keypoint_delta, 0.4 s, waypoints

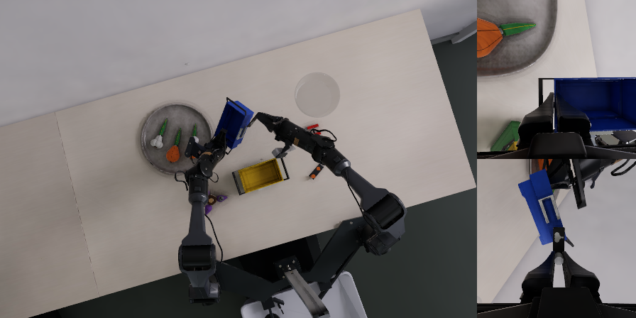R 79 1276 182, -79 35 50, -44 -89 -7, 13. L -50 1383 115, 31 80 51, 33 -59 74, 3. Camera 1481, 0 100 4, 100 0 0

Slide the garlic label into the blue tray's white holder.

R488508504495484501507507503 L500500500498503497501497503
